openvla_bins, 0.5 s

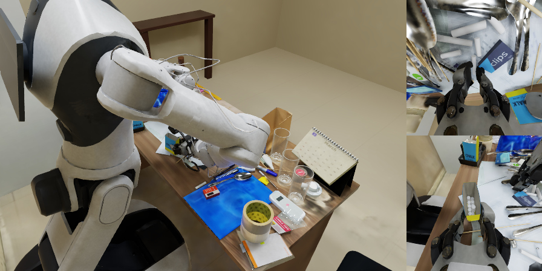R -122 40 1137, -68 -9 73, 68 -45 58, 28. L -86 -41 1305, 1 79 61, 40 56 -73, 7. Camera 784, 0 -79 -61

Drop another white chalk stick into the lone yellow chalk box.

128 128 128 128 128 128 51 123 109 95 127 155 133 0
